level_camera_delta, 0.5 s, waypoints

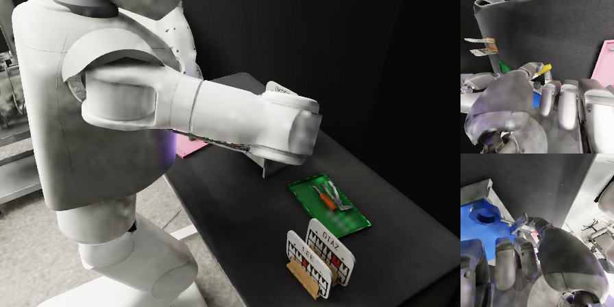R 40 707 893, -11 99 1, -35 -2 -94, 16, tips -47 -81 194, -45 -104 194, -30 -74 98, -9 -79 96, 11 -86 85. L -71 712 930, -2 82 -58, 28 56 78, 9, tips -45 86 191, -46 105 194, -25 80 101, -5 81 94, 14 86 83. Camera 819, 0 63 77, 100 0 0

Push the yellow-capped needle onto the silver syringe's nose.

R496499501500499501484t500500500r500500500 L504499499500500499491t500500500i500500500
